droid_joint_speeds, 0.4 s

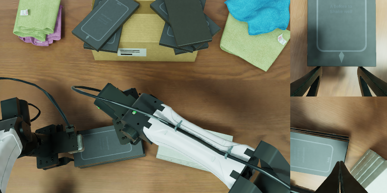R joints 54 104 79 -54 5 32, 237 41 110, 19 9 -98, 36 -93 -1, 0. L joints 15 78 35 -49 26 96, 188 226 55, 8 -44 -89, -99 -17 0, 59. Camera 32 11 904, 35 0 -94, 0 -100 0

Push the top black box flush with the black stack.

[0.00, 0.00, 0.00, 0.00, 0.00, 0.00, 1.00, -0.01, 0.00, 0.01, -0.01, -0.01, -0.01, 0.34]
